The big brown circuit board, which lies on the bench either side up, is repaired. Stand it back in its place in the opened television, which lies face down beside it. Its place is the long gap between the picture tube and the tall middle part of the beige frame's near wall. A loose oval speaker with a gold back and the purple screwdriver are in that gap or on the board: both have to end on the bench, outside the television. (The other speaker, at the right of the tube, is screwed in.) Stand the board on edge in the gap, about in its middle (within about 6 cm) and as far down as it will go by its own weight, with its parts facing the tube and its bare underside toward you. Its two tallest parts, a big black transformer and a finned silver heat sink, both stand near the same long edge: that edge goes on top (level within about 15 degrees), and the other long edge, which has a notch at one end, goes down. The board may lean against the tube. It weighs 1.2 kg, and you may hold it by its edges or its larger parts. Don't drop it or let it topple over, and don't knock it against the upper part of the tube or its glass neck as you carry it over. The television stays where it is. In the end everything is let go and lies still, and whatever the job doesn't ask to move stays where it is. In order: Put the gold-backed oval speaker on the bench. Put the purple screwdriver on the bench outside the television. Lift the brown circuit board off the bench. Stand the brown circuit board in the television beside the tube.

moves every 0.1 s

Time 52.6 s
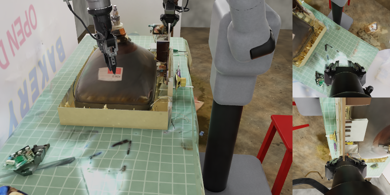C532 R530627610504589545400500508007e590496588 L474600449512599495544490411034e548509422

R504506499
R503507500e493498492
R503509499e491498491
R504508500
R504508500
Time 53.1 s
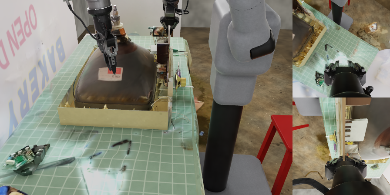C532 R530630610504589545400500508007e587495586 L474600449512599495544490411034e548509422

R504505500
R503503499
R503502499e498499496
R503501499e499499496
R503501500
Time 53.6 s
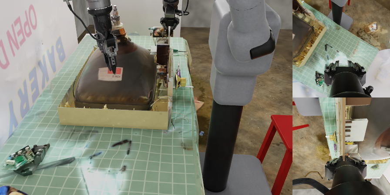C532 R530631610504589545400500509007e586495585 L474600449512599495544490411034e548509422

R503501500
R502501500
hold
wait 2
R500502500
R500504500
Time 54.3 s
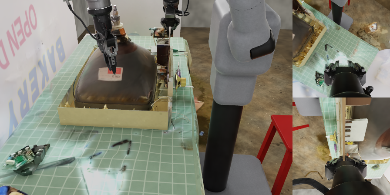C532 R530631610504589545400500509007e586495585 L474600449512599495544490411034e548509422

R500505500
R501505499
R500505499e494499495
R500505499e493499494
R501505500
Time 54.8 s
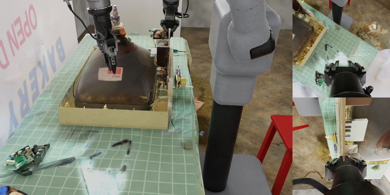C532 R530634610504589545400500509007e583495585 L474600449512599495544490411034e548509422

R501506500
R501506500
R501506500
R501507499
R500500500500500500494
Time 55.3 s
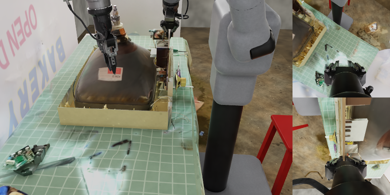C532 R530634610504589546400499510007e582496585 L474600449512599495544490411034e548509422

R500500500
hold
hold
hold
R500501499500500500524
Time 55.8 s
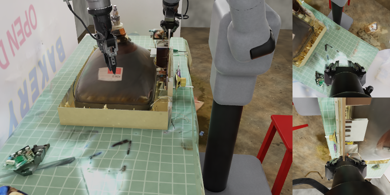C532 R530634611504589546400499510008e582496585 L474600449512599495544490411034e548509422

R500501499500500500524
R502501499499500499519
R503502499499500499506
R502502499
R502501499
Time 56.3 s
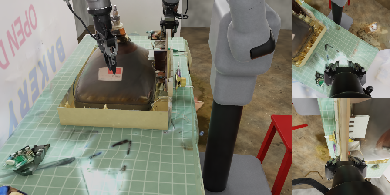C532 R530634611503589546400499509030e582495585 L474600449512599495544490411034e548509422

R502501499
R501494496
R501486492
R498474487
R496467484
